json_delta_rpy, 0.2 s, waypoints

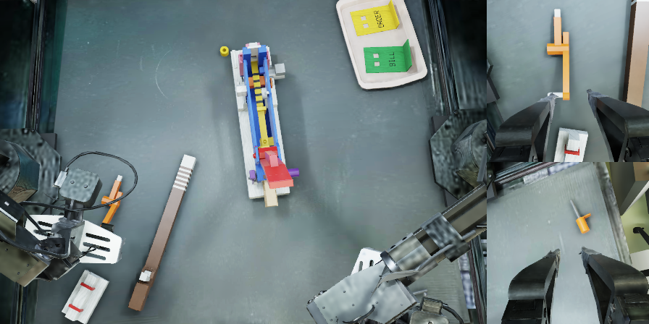R -238 -218 125, 6 -62 -78, -95 21 -25, 19. L -112 268 82, 32 -7 -94, -28 -96 -2, 31. Camera -199 8 874, 24 0 -97, -4 -100 -1

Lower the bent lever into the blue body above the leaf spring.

{"right": {"position": {"x": -16.6, "y": -3.9, "z": -26.9}, "rotation": {"roll": -2.0, "pitch": 6.1, "yaw": 9.8}}, "left": {"position": {"x": -0.1, "y": 0.0, "z": 0.0}, "grip": 0.50}}
